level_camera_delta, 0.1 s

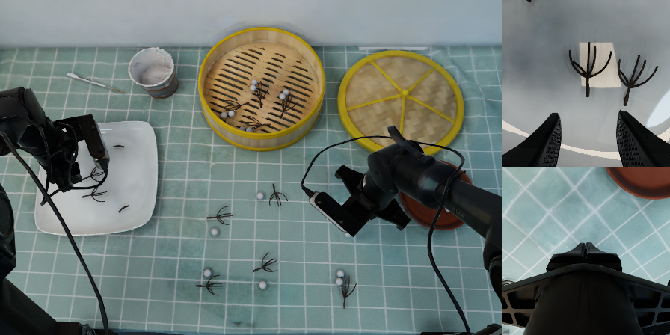R 182 811 249, -1 100 1, 72 1 -70, 2. L -363 790 328, 0 100 0, 41 0 -91, 38. Camera 855, -3 92 38, 100 3 0

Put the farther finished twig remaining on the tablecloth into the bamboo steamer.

R499495500500500500498 L500500500500500500501
